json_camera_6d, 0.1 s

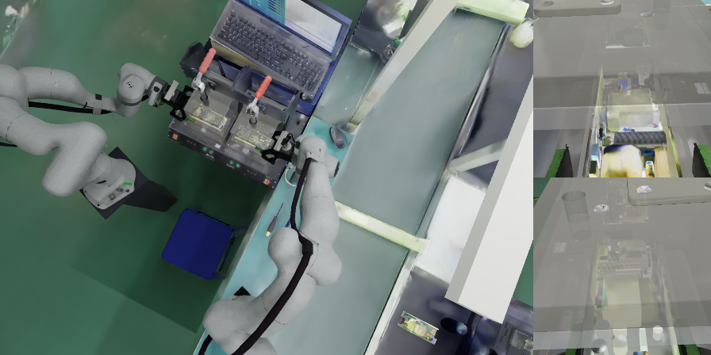R -23 -150 1451, -84 -35 42, 44 -89 14, 61. L -283 -276 1474, 86 47 20, -45 88 -15, 85. Camera 1441, 0 -16 -99
{"right": {"position": [-0.023, -0.150, 1.451], "rotation": [-0.323, -0.307, -0.895, 0.441, -0.886, 0.144], "gripper": 0.061}, "left": {"position": [-0.283, -0.276, 1.474], "rotation": [0.245, -0.035, -0.969, -0.448, 0.882, -0.145], "gripper": 0.085}}

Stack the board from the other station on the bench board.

{"right": {"position": [-0.023, -0.148, 1.449], "rotation": [-0.317, -0.311, -0.896, 0.441, -0.885, 0.151], "gripper": 0.020}, "left": {"position": [-0.284, -0.277, 1.474], "rotation": [0.245, -0.036, -0.969, -0.447, 0.882, -0.146], "gripper": 0.085}}
